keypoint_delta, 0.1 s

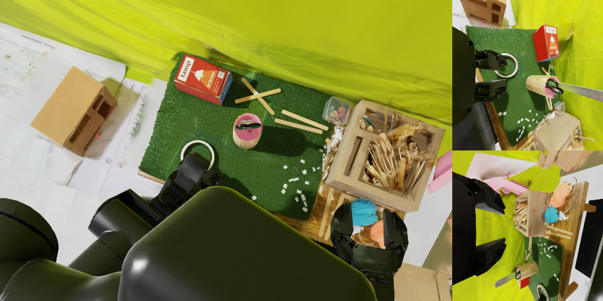R 280 1007 29, 14 58 80, -99 0 17, 67. L -55 1170 125, 32 82 47, 82 0 -57, 25. Camera 1212, 0 99 14, 100 0 0

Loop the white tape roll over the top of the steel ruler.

R500500500504500500495500501 L503505502496500503504500498
